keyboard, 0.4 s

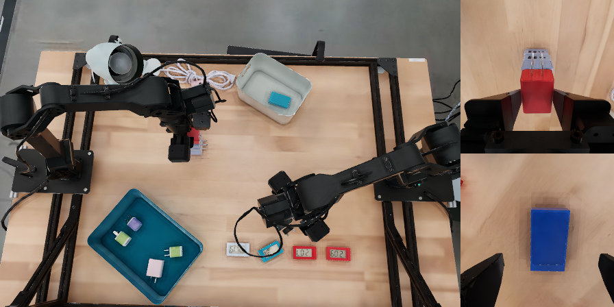R 163 941 122, 0 100 0, -59 0 81, 69. L -114 887 312, 18 98 0, 3 0 100, 40. Camera 999, 0 96 28, 100 1 0

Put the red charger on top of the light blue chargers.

L> a1 x3
